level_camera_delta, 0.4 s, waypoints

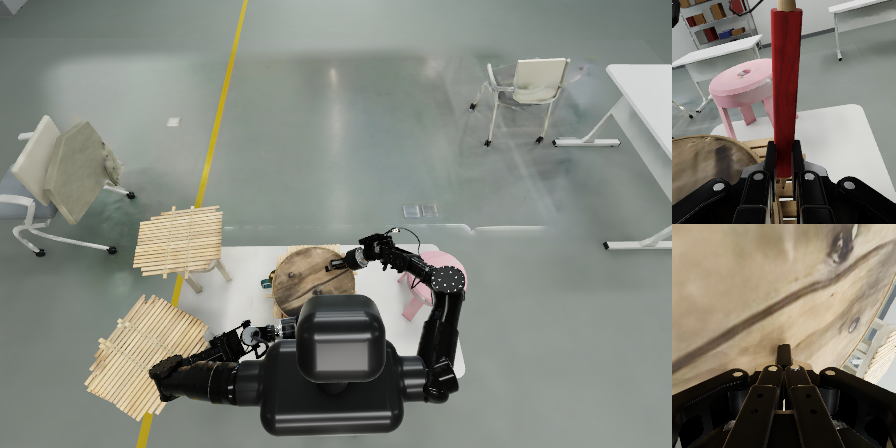R -11 1145 507, -72 69 4, -66 -68 -31, 0. L -4 1119 295, 96 18 20, 15 25 -96, 13. Camera 1431, 1 85 52, 100 -2 0

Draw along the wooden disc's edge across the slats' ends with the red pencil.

R503506499500500498500 L536500525501500505487
